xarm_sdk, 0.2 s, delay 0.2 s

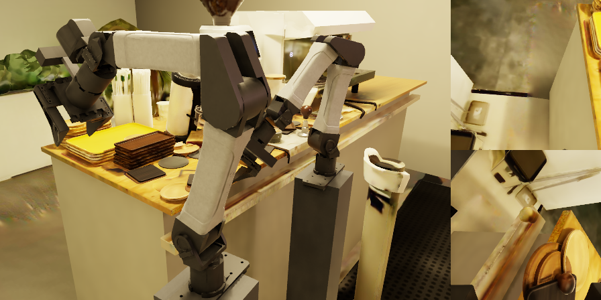R 204 -40 30, 29 64 -71, 63 43 64, 34. L 341 311 233, 77 0 -64, 0 -100 0, 74. Camera -338 736 481, 53 -77 -36, -82 -57 0
right.set_servo_cartesian([204.1, -39.8, 29.9, 137.8, -16.4, 138.5])
right.set_gripper_position(389)
left.set_servo_cartesian([341.1, 310.7, 233.1, 179.7, -50.3, 0.3])
left.set_gripper_position(850)

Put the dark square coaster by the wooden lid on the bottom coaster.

right.set_servo_cartesian([206.0, -38.5, 19.6, 138.3, -15.9, 138.3])
left.set_servo_cartesian([341.1, 310.7, 232.9, 179.7, -50.2, 0.3])
